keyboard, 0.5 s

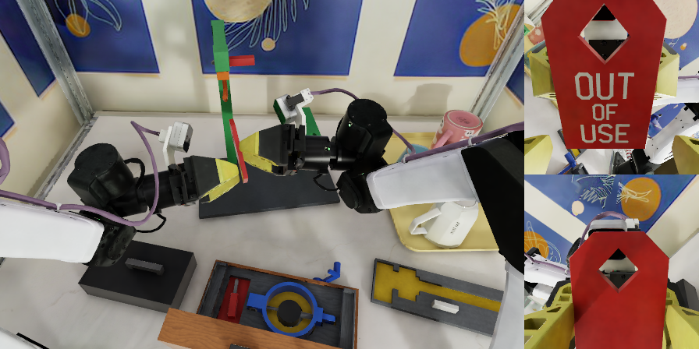R -33 356 405, -100 -9 -3, -9 80 59, 57. L -51 375 369, 98 -8 21, 6 -81 -59, 78. Camera 606, -1 71 70, 100 1 0

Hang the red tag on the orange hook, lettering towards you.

R> r1 x11 L> d11 r2 e1
